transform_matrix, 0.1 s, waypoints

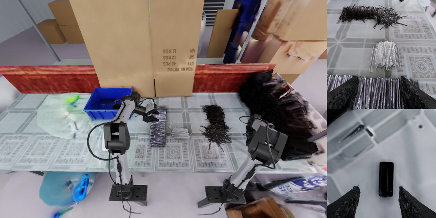R 275 -539 39, -21 -46 -86, -82 56 -10, 53. L 405 118 189, 2 -84 -54, -100 -1 -1, 55. Camera -113 57 877, 65 2 -76, 2 -100 -2
right matrix: -0.525 -0.825 -0.211 0.275 -0.690 0.557 -0.462 -0.539 0.498 -0.097 -0.862 0.039; gripper: 0.053
left matrix: -0.001 -1.000 0.016 0.405 -0.540 -0.013 -0.842 0.118 0.842 -0.009 -0.540 0.189; gripper: 0.055

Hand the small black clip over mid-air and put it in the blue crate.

right matrix: -0.497 -0.824 -0.273 0.269 -0.707 0.567 -0.423 -0.536 0.503 -0.017 -0.864 0.010; gripper: 0.054
left matrix: 0.015 -1.000 -0.008 0.395 -0.501 0.000 -0.865 0.112 0.865 0.017 -0.501 0.200; gripper: 0.056
